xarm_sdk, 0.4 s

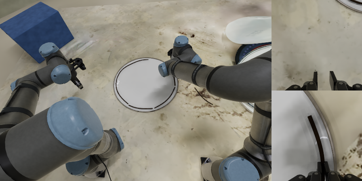R 613 -146 25, 0 0 -100, 15 -99 0, 8. L 415 463 171, 0 0 -100, -67 -74 0, 24. Camera -7 3 873, 49 12 -86, 7 -99 -10
right.set_servo_cartesian([612.7, -146.4, 24.9, 179.9, -0.2, 8.4])
right.set_gripper_position(78)
left.set_servo_cartesian([414.9, 463.4, 171.2, 180.0, 0.1, -42.2])
left.set_gripper_position(232)

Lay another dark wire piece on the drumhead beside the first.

right.set_servo_cartesian([611.6, -147.1, 22.7, 179.8, 0.1, 8.3])
right.set_gripper_position(0)
left.set_servo_cartesian([414.8, 463.3, 171.1, 179.9, 0.1, -42.2])
left.set_gripper_position(231)
